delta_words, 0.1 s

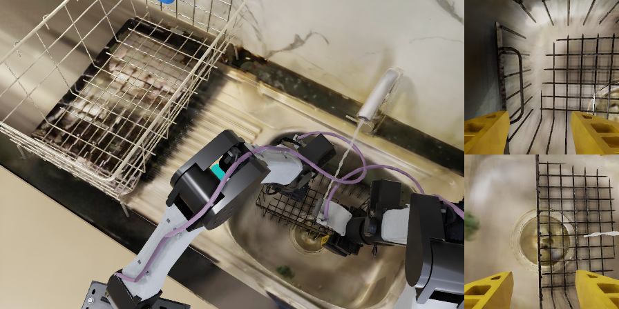R 231 984 329, -41 86 31, 42 -12 90, 47. L 127 984 449, 0 94 33, 90 14 -42, 47. Camera 922, 0 88 47, 100 0 0

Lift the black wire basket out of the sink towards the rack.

R left 2 down 7 away 8 tipaway 2 cw 1 close 1 L right 2 down 1 away 2 tipaway 0 close 1
